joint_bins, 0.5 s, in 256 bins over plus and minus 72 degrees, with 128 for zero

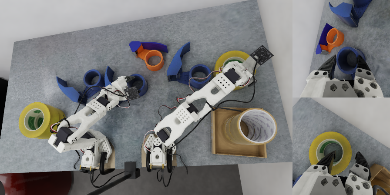R joints 51 48 -52 59 -89, 199 -411 85, 36 -47 -81, -83 -55 -5, 46. L joints 31 -10 46 4 -137, 209 -47 83, 62 -47 -63, -77 -22 -60, 46. Camera -19 -200 700, 26 18 -95, -4 -98 -19

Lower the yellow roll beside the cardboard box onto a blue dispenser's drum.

128 134 117 132 128 107 78 87 132 186 156 106
